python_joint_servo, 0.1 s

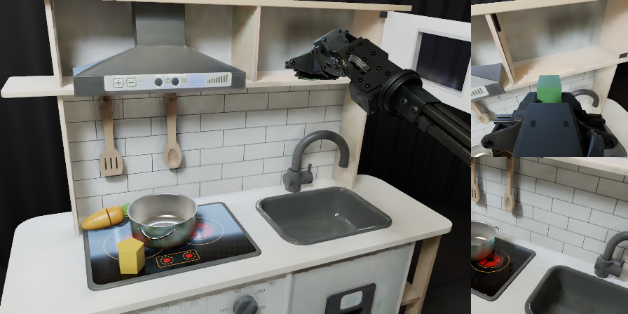R joints 1 -28 8 -33 40 36, 304 -53 300, 91 -33 -26, -36 -93 -8, 25. Camera -192 330 396, 83 -43 -37, -44 -90 4
arm.servo_j([0.016, -0.486, 0.145, -0.579, 0.696, 0.637])
arm.gripper.move(0.025)

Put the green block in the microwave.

arm.servo_j([-0.289, -0.344, 0.095, -0.194, 0.403, 0.207])
arm.gripper.move(0.014)
